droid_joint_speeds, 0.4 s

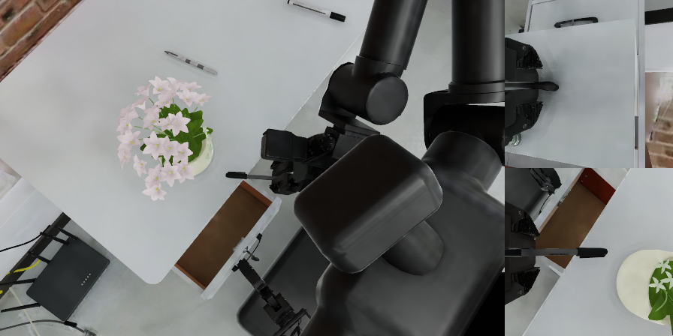R joints 47 -141 -47 -161 -146 -6 -56, 235 -45 49, 36 26 -90, 56 -83 -1, 9. L joints 52 20 -23 -105 97 -16 -37, 186 137 -181, 96 -22 -20, 21 0 98, 8. Camera 140 162 931, 16 -21 -96, -79 -61 0

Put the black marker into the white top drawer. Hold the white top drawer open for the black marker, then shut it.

[0.03, -0.35, -0.32, 0.44, 0.45, 0.91, 0.81, 1.00, 0.27, -0.01, -0.04, 0.14, -0.03, -0.06, -0.39, 1.00]
